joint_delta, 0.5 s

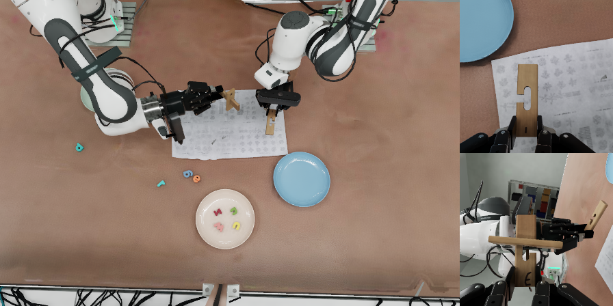R joints 5 31 26 -114 87 107 -62, 422 -13 251, -32 95 -4, 14 1 -99, 27. L joints -27 11 -13 -138 28 159 -59, 415 166 108, 27 -5 -96, -12 -99 2, 28. Camera 876 25 1043, -31 0 -95, -1 100 0

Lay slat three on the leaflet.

R500500500500500500500473 L442624585544600538320472
